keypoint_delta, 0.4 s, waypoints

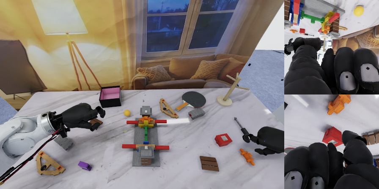R 459 523 223, -23 97 -4, 31 3 -95, 26, tips -56 -113 190, -45 -147 200, -50 -116 104, -25 -109 113, -14 -106 107. L -177 422 288, 76 65 -3, 36 -38 86, 20, tips -18 123 206, -7 139 204, -23 116 122, -2 109 119, 11 106 112. Camera 619, -1 69 72, 100 2 0

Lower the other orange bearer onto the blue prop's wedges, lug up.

R528509492497499502494497492i500500500l500500500 L500500500502498504499502496t501500500i500499499l500500500
